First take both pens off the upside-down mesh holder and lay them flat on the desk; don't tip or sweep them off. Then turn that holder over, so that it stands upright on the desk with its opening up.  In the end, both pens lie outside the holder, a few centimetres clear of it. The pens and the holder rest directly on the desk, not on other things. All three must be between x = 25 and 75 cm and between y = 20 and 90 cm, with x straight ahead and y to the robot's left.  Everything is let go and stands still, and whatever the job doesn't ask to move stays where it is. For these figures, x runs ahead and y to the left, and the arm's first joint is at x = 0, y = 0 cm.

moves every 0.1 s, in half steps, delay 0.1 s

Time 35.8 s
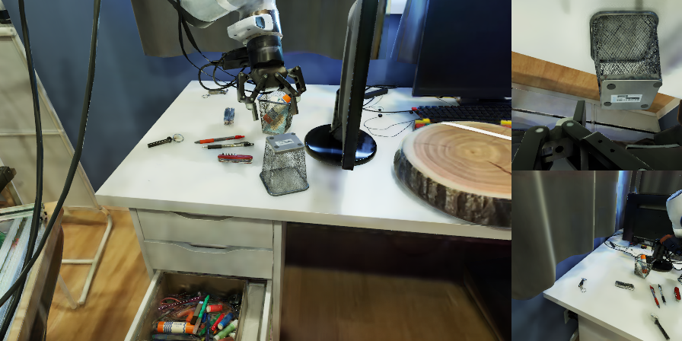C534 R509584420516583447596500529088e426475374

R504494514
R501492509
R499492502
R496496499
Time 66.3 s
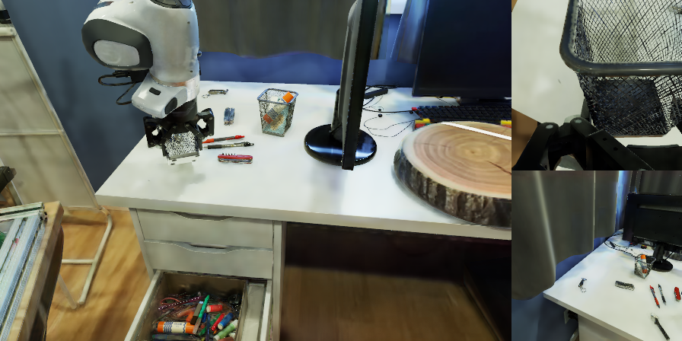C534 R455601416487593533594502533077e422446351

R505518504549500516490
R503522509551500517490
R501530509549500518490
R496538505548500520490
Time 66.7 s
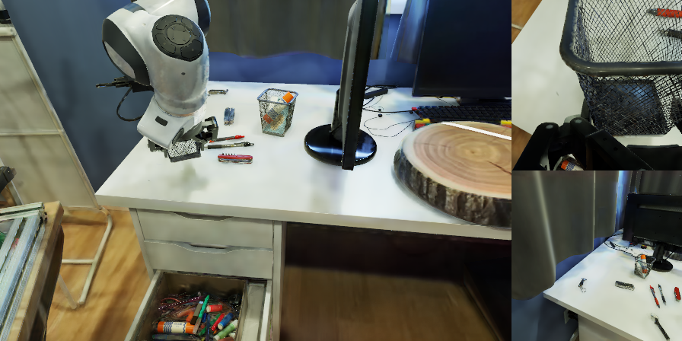C534 R456600417480579557594499534077e432447346

R495546503546500519490
R496550501546502521490
R497556497542504520490
R499560497536504518490
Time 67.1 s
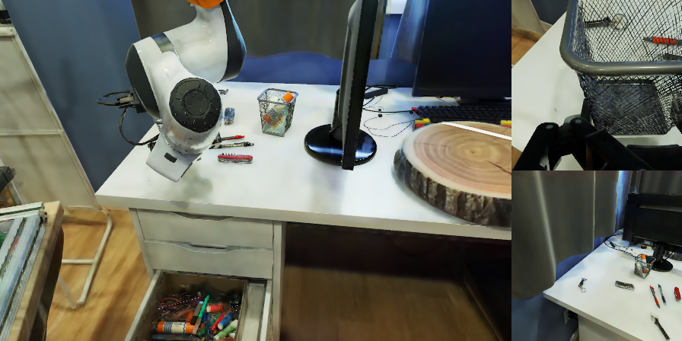C534 R455602418472560575593499536077e442453344

R502556501523504512490
R503556503514504509490
R502552507506502506490
R499550508502502507490
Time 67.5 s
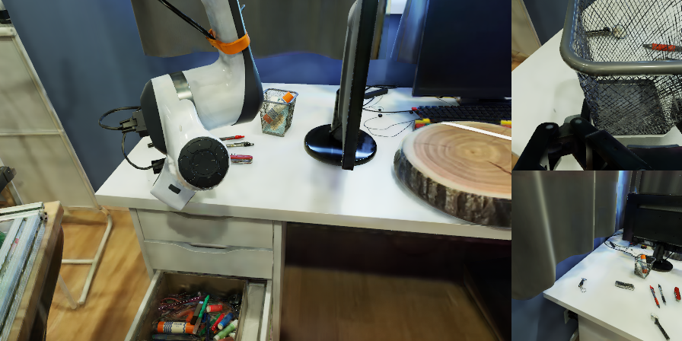C534 R455606417471550582594498535077e450459343

R501550504500502506490
R499546502500502506490
R501548498498502506490
R499550496498504506490
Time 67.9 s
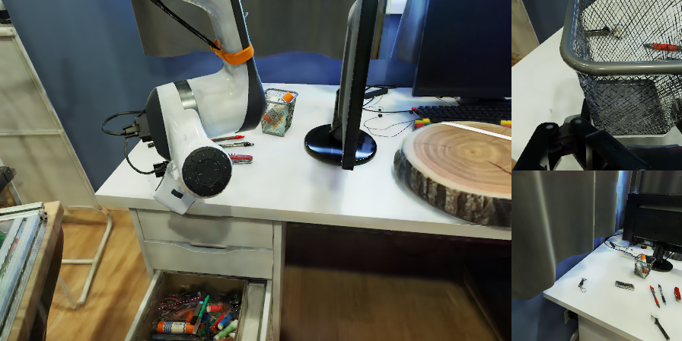C534 R455607418470549582594498535077e451461344

R499546496498504506490
R499542496498504506490
R501538496498504506490
R501534496498504506490
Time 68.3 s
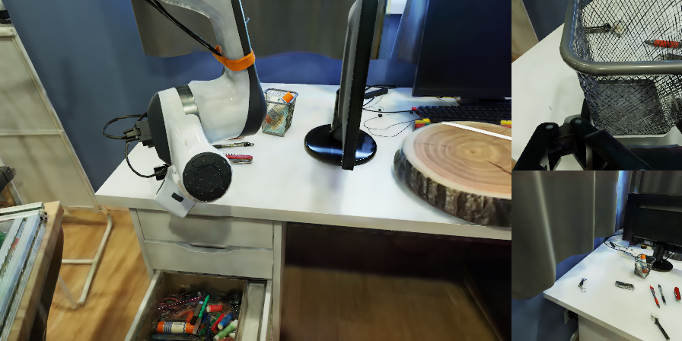C534 R455609418470549582594498535077e453463345

R501532496498504506490
R499530496
R499524497
R500514500
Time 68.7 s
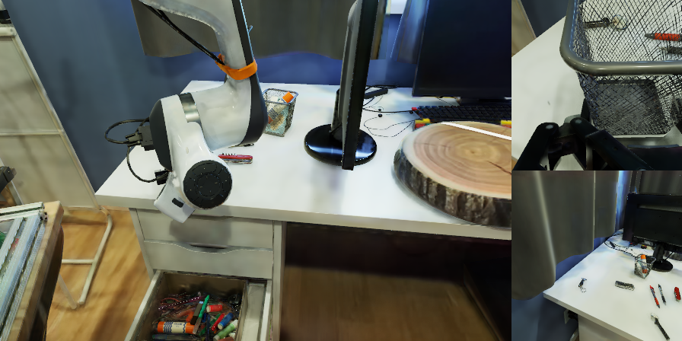C534 R455613417470548582594501534077e454466345

hold
hold
hold
hold
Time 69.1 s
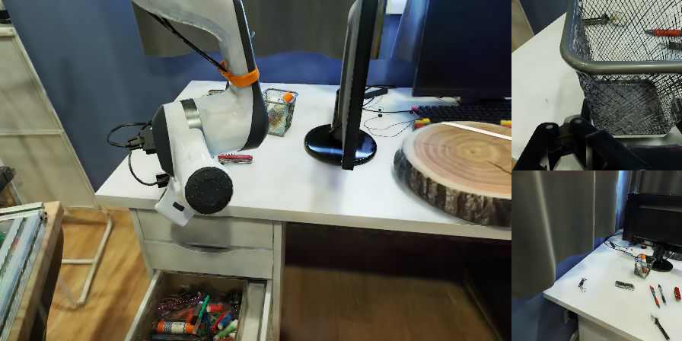C534 R455614418470548583594501533077e455467346

hold
R497498497
R497498497
R497498497
R497498497
R497498497
R497498497
R497498497
R497498497
R497498497
R497498497
R499498497
hold
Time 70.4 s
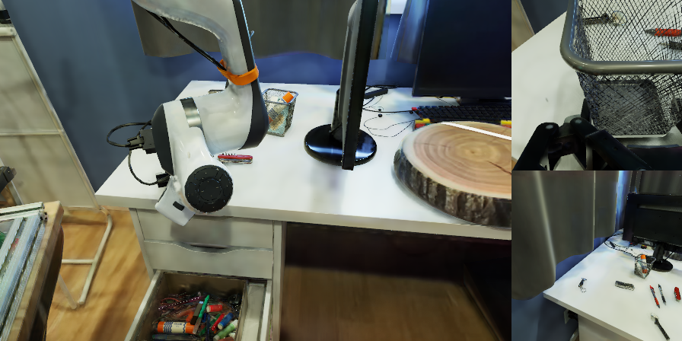C534 R455614418470549582594501534077e454467346

hold
hold
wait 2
R502498501500500500514
R501496503500500500510
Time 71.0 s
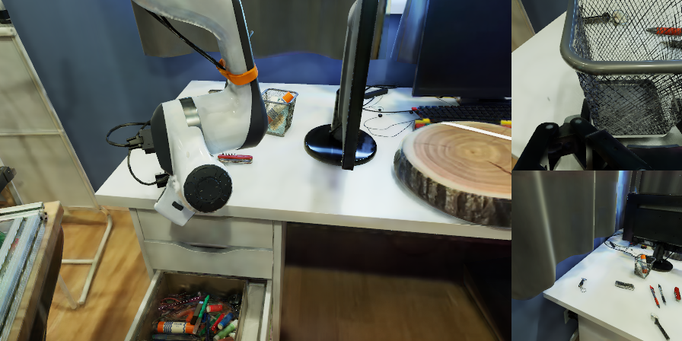C534 R455614417470549582594501534077e454467346

R499496502500500500510
R500498500500498500506
R499500496
R501500492
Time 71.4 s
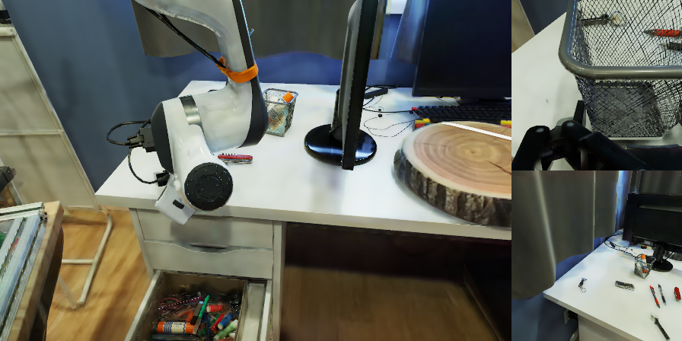C534 R456613418471549582594501533087e454466346

R504496474
R510492461
R513476446
R518460439
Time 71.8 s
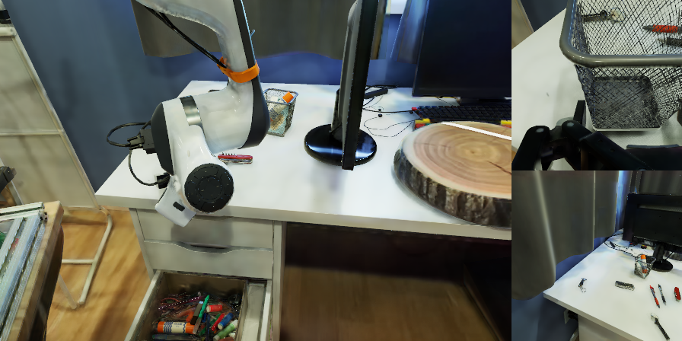C534 R457613414471551581594501533087e453464344

R520422433
R521392429506500502500
R517388436506500502500
R509394446506498502500
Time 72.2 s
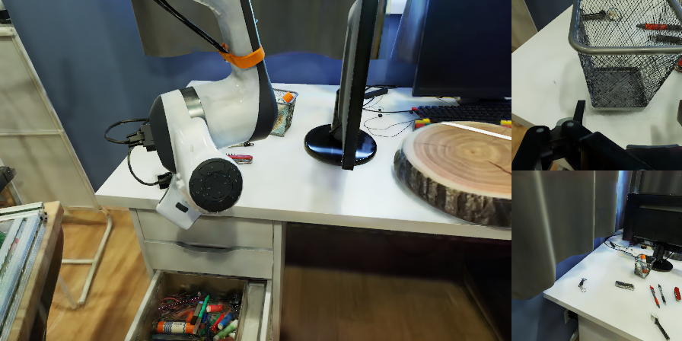C534 R461604405472551581594501533087e450457339

R499424464506498502500
R492454480506496502500
R489478490505496504500
R489492494505496504500
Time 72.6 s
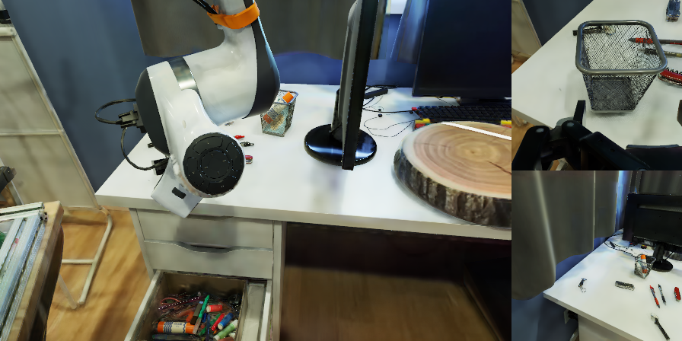C534 R462594401472551581595500532087e445449333

R493498496505496504500
R497498497505496504500
R501498498505498504500
hold
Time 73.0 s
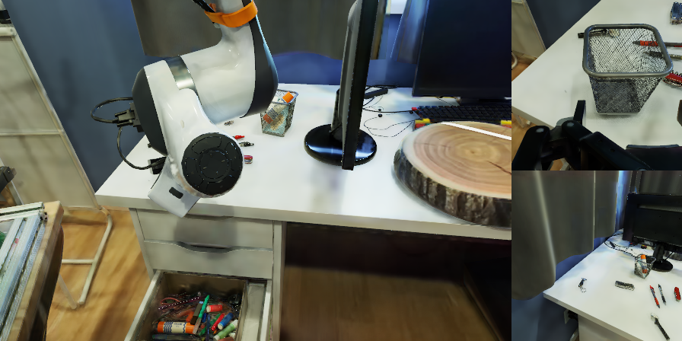C534 R461594400471550582594500534087e445449333

R504504499
R501506503
R499506504
R500506506
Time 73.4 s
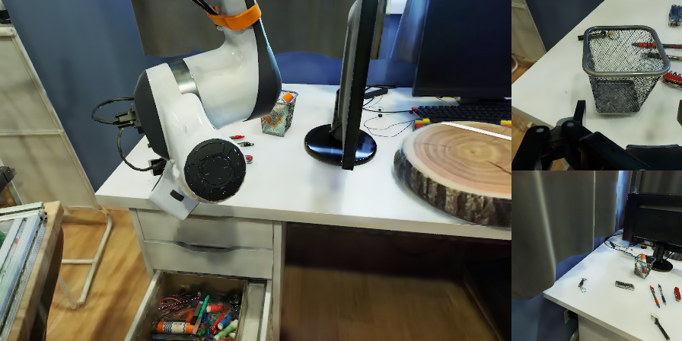C534 R461594399470548582594501533087e446449332

R502504507
R504502506
R505502504
hold
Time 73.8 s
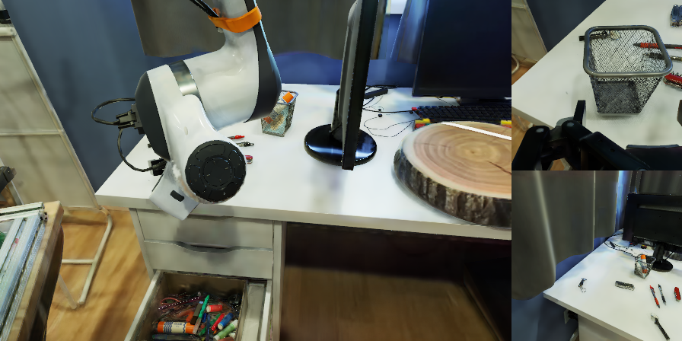C534 R461594400470548582594501534087e446449332

hold
hold
hold
hold
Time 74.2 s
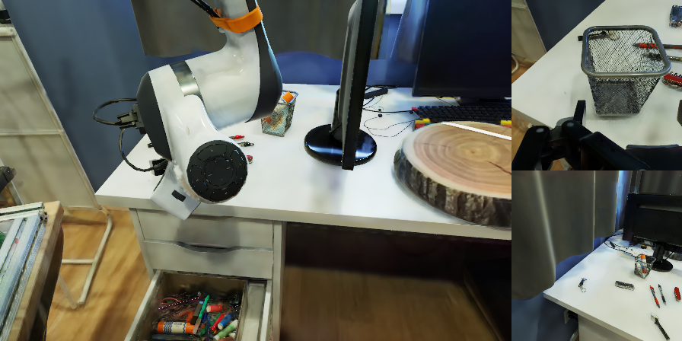C534 R461594400470548582594501534087e446450332

hold
hold
hold
hold
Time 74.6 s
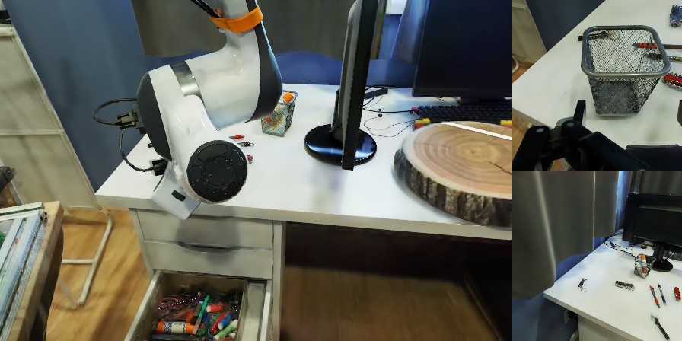C534 R461594400470548582594501534087e446450332

hold
hold
hold
hold
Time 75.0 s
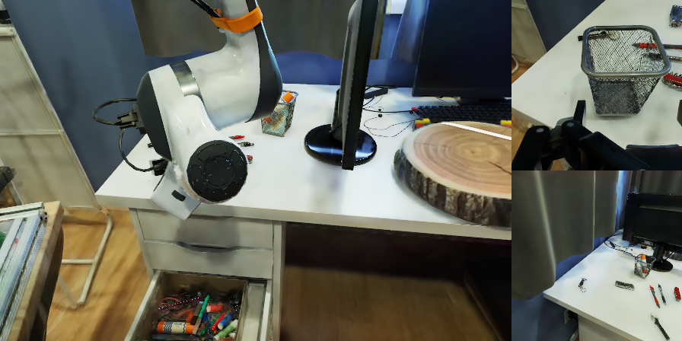C534 R461594400470548582594501534087e446450332

hold
hold
hold
hold
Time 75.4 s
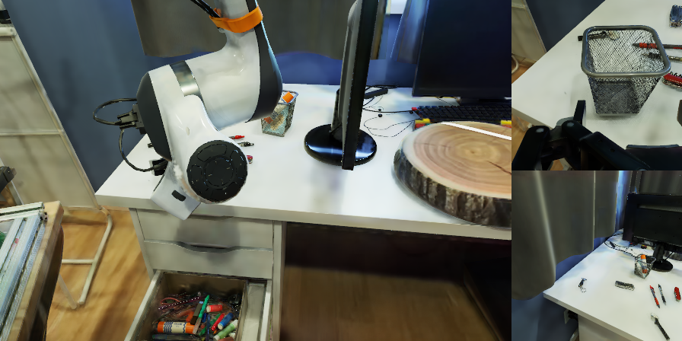C534 R461594400470548582594501534087e446450332

done
